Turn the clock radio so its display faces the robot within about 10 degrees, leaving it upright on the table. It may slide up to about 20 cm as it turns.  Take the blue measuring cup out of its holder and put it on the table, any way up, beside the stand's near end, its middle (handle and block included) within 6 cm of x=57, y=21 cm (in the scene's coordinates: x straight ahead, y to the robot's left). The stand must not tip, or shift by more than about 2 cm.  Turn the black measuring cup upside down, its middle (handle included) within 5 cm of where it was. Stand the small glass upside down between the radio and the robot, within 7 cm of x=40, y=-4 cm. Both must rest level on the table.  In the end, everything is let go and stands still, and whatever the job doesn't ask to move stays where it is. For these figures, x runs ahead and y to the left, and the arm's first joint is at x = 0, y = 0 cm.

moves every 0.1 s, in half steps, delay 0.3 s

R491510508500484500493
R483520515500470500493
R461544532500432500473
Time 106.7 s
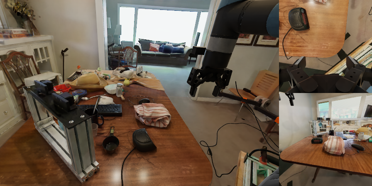C526 R563553362499600501599501517085

R446562544499404497479
R433578552499380497460
R431580554497378497473
R431582554499376497467
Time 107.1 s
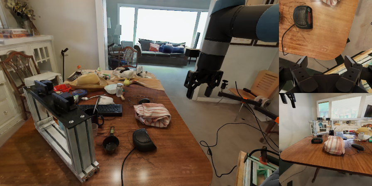C526 R557559367499600501586500551063

R431582554499376497481
R430582555498376499488
R430582555498376499500
R430580555498376499500
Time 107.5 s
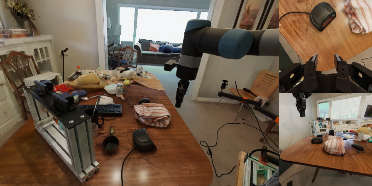C526 R544573378500600501524499597025

R430580555500376500500
R430578555500376500500
R430580555500376500500
R428578555501376498500
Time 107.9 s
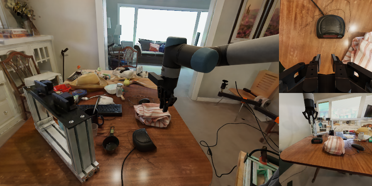C526 R531587389500600500448500585024

R428580555501376498500
R433576552500382500500
R438572550498390499500
R453552536498422499500
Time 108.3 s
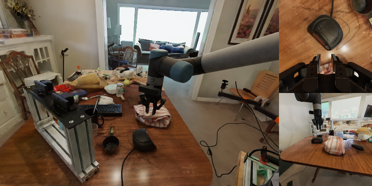C526 R518601400500600500403500522024

R467536523499446497500
R487516507500478500500
R494510500500490500500
R499504496
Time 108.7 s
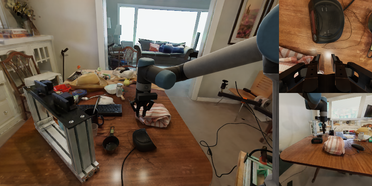C526 R509611407500600500405500469024

R501504496
R501502496
R501502496
hold
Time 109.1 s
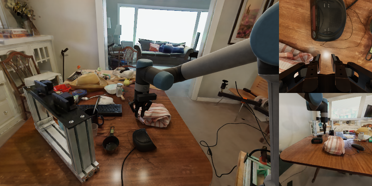C526 R508612408500600500407500464024

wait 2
R501514498
R503524499
R502554501
R504576501
R504596501
R506598500500498500500
R508578494
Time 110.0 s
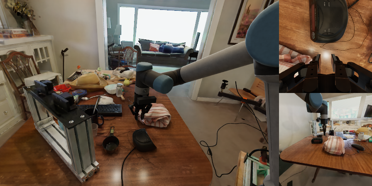C526 R508620408500600500407500464024

R510556488
R521520479498508499500
R529502476498516499500
R543486472500532500500
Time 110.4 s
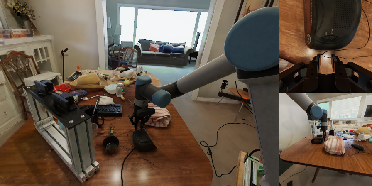C526 R509634407500600500407500463024

R551484472500542500500
R556486469500548500500
R555490467500548500500
R550494461500548500500
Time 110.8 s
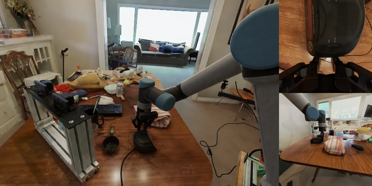C526 R516634401500600500402500479024

R549494457500548500500
R544494453500548500500
R541492450502550501500
R535492448502550501500
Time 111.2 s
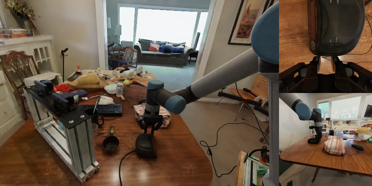C526 R524632395500600499400500506024

R530492444500548500500
R520494456500538500500
R515496467500528500500
R508498482500516500500
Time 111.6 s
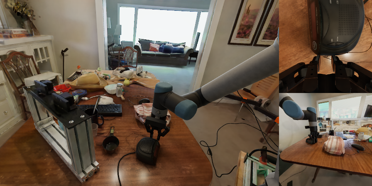C526 R532631384500600500408500540024

R504498487500508500500
R500498494
hold
hold
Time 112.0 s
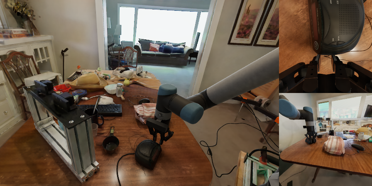C526 R534631380500600500414501551024

hold
R502500501
R501500503
R503502509
R504502514
R495518522500492500500
R485534527500484500500
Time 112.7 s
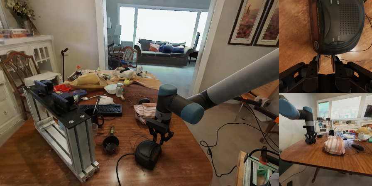C526 R534631380500600500414500551024

R480530517500484500500
R481514500500492500500
R490496484500504500500
R498494480500512500500
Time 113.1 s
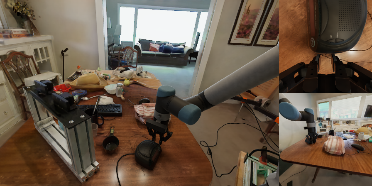C526 R532635383501600499411501545024

R503492484502512501500
R502494488502510501500
R501496496
hold
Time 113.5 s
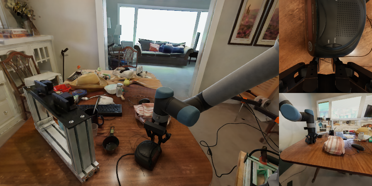C526 R531635380501600500413501549024

hold
hold
R501494504
R504488508
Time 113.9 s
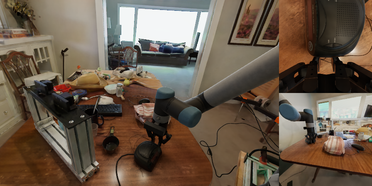C526 R532634379500600500414500551024

R507470513500498500500
R509456518
R503436516499490502500
R499424510499482502500
R476422511487480507507
R459428516476484509507
